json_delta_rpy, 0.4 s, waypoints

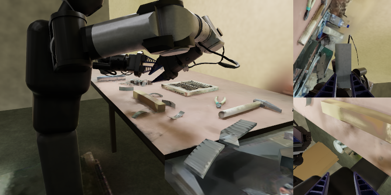R 338 -91 144, -34 70 -62, -5 -68 -73, 38. L 414 -13 181, 73 -68 -5, 33 28 90, 22. Camera -108 -840 328, 47 83 -30, 87 -49 0

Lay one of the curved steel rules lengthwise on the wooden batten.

{"right": {"position": {"x": -37.6, "y": -20.4, "z": -38.2}, "rotation": {"roll": -16.9, "pitch": -9.6, "yaw": 6.1}}, "left": {"position": {"x": 79.6, "y": 62.9, "z": -25.7}, "rotation": {"roll": 13.2, "pitch": 8.2, "yaw": 13.1}, "grip": 0.00}}
